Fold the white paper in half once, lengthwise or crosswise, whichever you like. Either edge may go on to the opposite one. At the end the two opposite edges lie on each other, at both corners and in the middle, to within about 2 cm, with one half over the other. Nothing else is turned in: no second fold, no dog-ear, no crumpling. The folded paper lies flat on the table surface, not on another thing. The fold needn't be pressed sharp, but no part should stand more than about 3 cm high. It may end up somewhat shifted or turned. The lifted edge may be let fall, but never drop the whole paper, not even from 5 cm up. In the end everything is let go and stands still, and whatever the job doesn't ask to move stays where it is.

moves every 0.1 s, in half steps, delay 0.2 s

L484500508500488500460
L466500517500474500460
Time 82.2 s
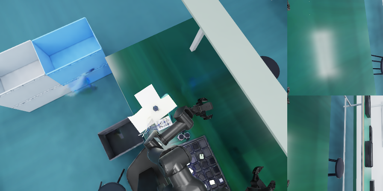C576 R717827199578529556558502419106e594787121 L626825311579558520523502403105e517787238

L446504522498466501460
L437504527498462501460e478498464
L433506531498460501470e476496469
L432508529499462503481
L434508528498460501490
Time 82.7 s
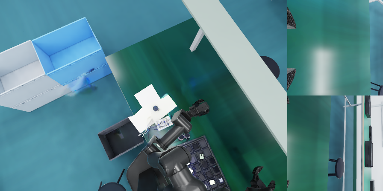C576 R717827199578529556558502419106e594787121 L614825318569558543551502414051e516787230

L434508528496460502500
L431510527496460504500
L434508528496460504500
L435510527496462504500
L434512528493462504500e491498509
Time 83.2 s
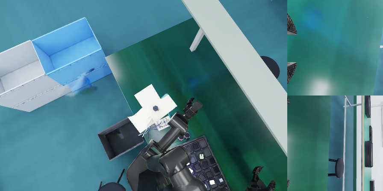C576 R717827199578529556558502419106e594787121 L598827325548561563579501439042e514786225

L433514527491462504500
L432514529490464507500
L439512530488462504500
L438512533487462502500
L437514531484464504500
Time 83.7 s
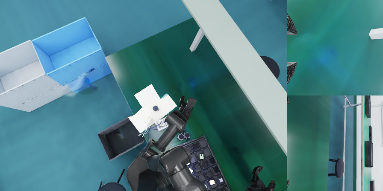C576 R717827199578529556558502419106e594787121 L581830332522568570595501469042e516787227

L439516530483464502500
L442514531482464500500e535504534
L439518530479466499500
L438516533479466499500
L440516532479466497500
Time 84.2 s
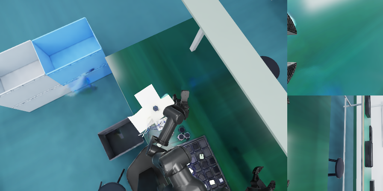C576 R717827199578529556558502419106e594787121 L565835339499579561600501500042e524788235

L444520528477468494500e525492559
L443520528474468493500e511488568
L436524529474468493500
L444526530475470490500
L443530528479476490500
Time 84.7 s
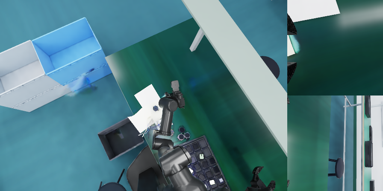C576 R717827199578529556558502419106e594787121 L549840346487591540596501529042e532786248

L443530528482482491500
L463520516489490496500
L466522517491490495500
L458536519488488493500
L461522517491490495500
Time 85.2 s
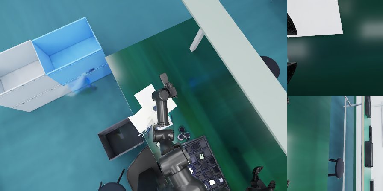C576 R717827199578529556558502419106e594787121 L538847351488596525591500542042e531781261

L469526513494492496500
L470534515494494496500
L464530513495494498500
L474530506
L481530503
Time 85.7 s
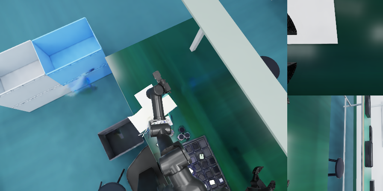C576 R717827199578529556558502419106e594787121 L529854356490598518588499548042e527777269

L485526501
L487520502
L489518501
L489516501
L489514501
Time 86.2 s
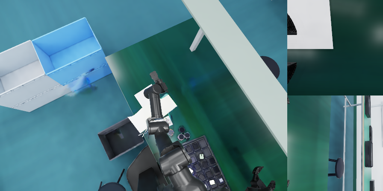C576 R717827199578529556558502419106e594787121 L526860357491598518587499549042e524775271

L489514501
L489514501
L494508501
L496504500
hold
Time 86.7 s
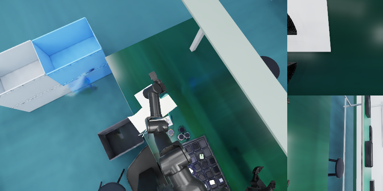C576 R717827199578529556558502419106e594787121 L524863357490598518587500549042e522774273

hold
hold
L501504497
L503510496
L504512494
L505512491
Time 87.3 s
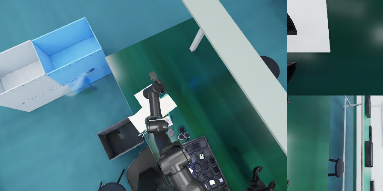C576 R717827199578529556558502419106e594787121 L524864357490598518587500549042e522774273

L505514493
L504512494
L502512495
L501512497
L501512497
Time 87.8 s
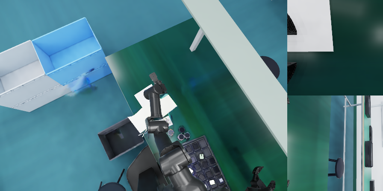C576 R717827199578529556558502419106e594787121 L525867356490598518587500549042e523774272

L500510500
L500510500
L503508501
L503508501
L503508501
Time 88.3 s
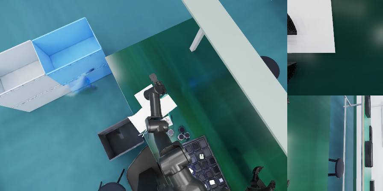C576 R717827199578529556558502419106e594787121 L525870356490598518587500549042e523774273

L503510501
L503510501
L503508501
L500500500
hold
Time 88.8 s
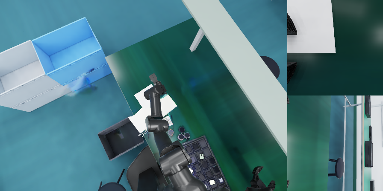C576 R717827199578529556558502419106e594787121 L525871356490598517588501548043e523773274

hold
hold
hold
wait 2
L501500497498500501460
L501500497498500501460
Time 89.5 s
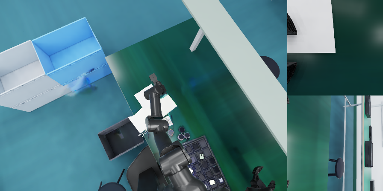C576 R717827199578529556558502419106e594787121 L525871356490598518587500549042e523773274

L507498501501502497468
L505502497499502498485
L501502497500500500493
L499500498500500500493
L499500498500500500493
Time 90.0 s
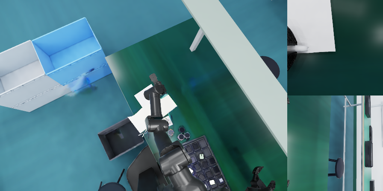C576 R717827199578529556558502419106e594787121 L525871356490598518587500548009e523773274

hold
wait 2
L490498516
L480496532
L474480537504500498492
L478468527505500493493
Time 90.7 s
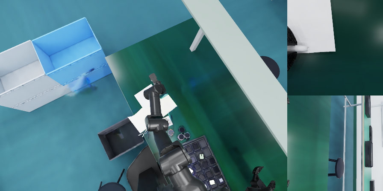C576 R717827199578529556558502419106e594787121 L523871359491598518588500548009e521772275

L478446513510498484493
L467430501513496480492
L445428483513494482493
L431428469513492482493
L427450465513492485492
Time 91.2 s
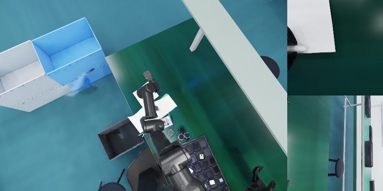C576 R717827199578529556558502419106e594787121 L517857359504597524586484549009e514773271

L427472465512492488492
L432484462510492488492
L458490478505494493492
L459504480505494493492
L455512473510496488492e449494456
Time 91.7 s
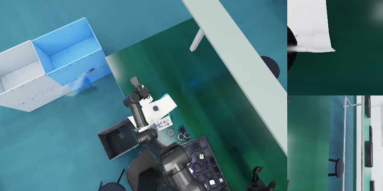C576 R717827199578529556558502419106e594787121 L502850350513594533580471552009e504777257

L436522460506492490492e441490449
L441534462506494490492
L455538473510496488492
L464538473506498490492
L475532481505498491492
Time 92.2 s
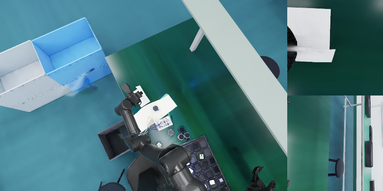C576 R717827199578529556558502419106e594787121 L491856344523588542573456552009e494775249

L484530490507498492492
L488526493505500493492
L491522491504500494492
L492514497
L496512500504500498493
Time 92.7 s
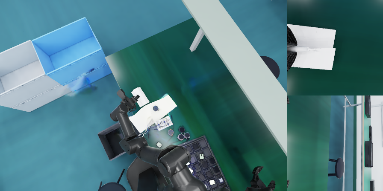C576 R717827199578529556558502419106e594787121 L487863341530583547568447550009e490773246

L498512501
L497514499501500497492
L498514501
L496510502502500499492
L500506500
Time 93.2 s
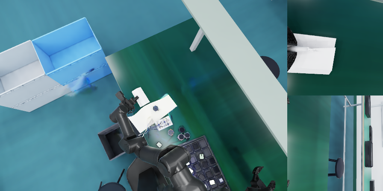C576 R717827199578529556558502419106e594787121 L486866340531582549567445550009e489773246

hold
hold
hold
L501498502500500500517
L501498502500500500517
L502490499500500500529
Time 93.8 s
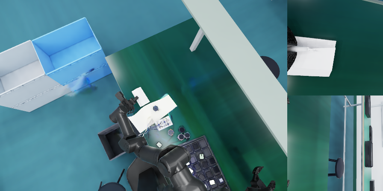C576 R717827199578529556558502419106e594787121 L485867340531581549567444550010e489773246

L503482496499500503521
L500462491495500509534
L503442487494500514525
L505418488492500520538
L508404485489500523527
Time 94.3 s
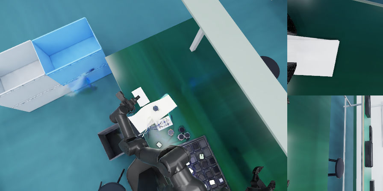C576 R717827199578529556558502419106e594787121 L485861337526586545570452552054e491775243

L508402489492500524526
L509410491493500521515
L510448497496500511508e504502494
L507482505e488494488
L496504493
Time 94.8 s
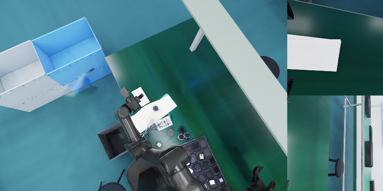C576 R717827199578529556558502419106e594787121 L487840333510592537577470556088e497779239

hold
hold
hold
hold
hold
